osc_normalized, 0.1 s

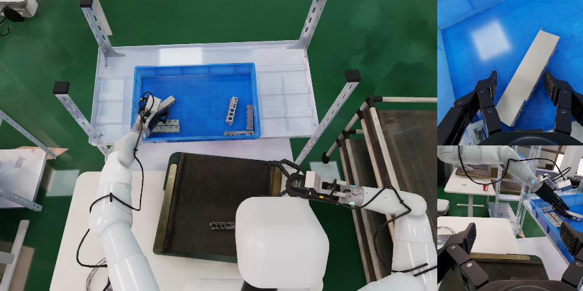R 392 -64 539, 22 97 -9, 96 -20 18, 99. L 819 333 351, 86 -13 -49, -29 -92 -26, 59. Camera 59 58 1363, 48 1 -88, 1 -100 -1

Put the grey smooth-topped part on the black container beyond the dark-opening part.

[0.000, 0.000, 0.000, 0.000, 0.000, 0.000, -1.00, 0.000, 0.000, 0.000, 0.000, 0.000, 0.000, -0.13]
